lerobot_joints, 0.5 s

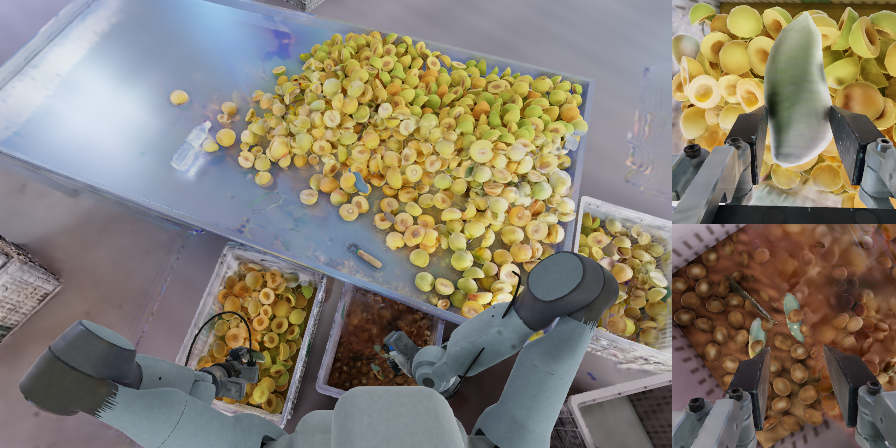R joints -127 -65 59 142 127 3 42, 252 -84 327, 25 18 -95, 69 -72 4, 37. L joints 93 47 15 -136 -20 1 -26, 245 344 337, 41 -20 -89, -89 13 -44, 38. Camera 73 59 1528, 46 2 -89, 0 -100 -2
{"right_j1.pos": -127.0, "right_j2.pos": -65.4, "right_j3.pos": 59.2, "right_j4.pos": 141.6, "right_j5.pos": 127.2, "right_j6.pos": 2.6, "right_j7.pos": 41.8, "right_grip.pos": 36, "left_j1.pos": 92.8, "left_j2.pos": 47.4, "left_j3.pos": 15.0, "left_j4.pos": -135.9, "left_j5.pos": -20.2, "left_j6.pos": 1.0, "left_j7.pos": -26.0, "left_grip.pos": 38}

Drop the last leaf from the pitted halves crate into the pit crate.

{"right_j1.pos": -109.7, "right_j2.pos": -58.2, "right_j3.pos": 62.0, "right_j4.pos": 144.0, "right_j5.pos": 134.4, "right_j6.pos": -11.4, "right_j7.pos": 33.2, "right_grip.pos": 37, "left_j1.pos": 93.5, "left_j2.pos": 52.3, "left_j3.pos": 4.2, "left_j4.pos": -143.5, "left_j5.pos": -16.7, "left_j6.pos": 8.8, "left_j7.pos": -20.9, "left_grip.pos": 0}
